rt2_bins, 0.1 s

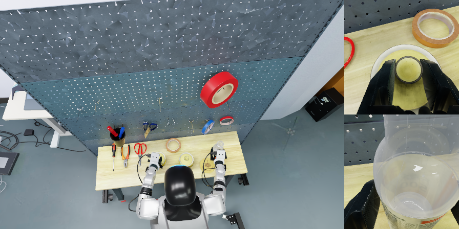R 359 -264 86, 95 -12 -29, -12 -99 0, 63. L 327 119 85, 79 -21 -57, -26 -97 0, 28. Camera -92 25 1321, 51 -1 -86, -5 -100 -2

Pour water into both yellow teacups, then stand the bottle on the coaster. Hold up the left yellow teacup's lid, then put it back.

0 128 128 129 129 128 128 186 128 128 128 128 128 128 255
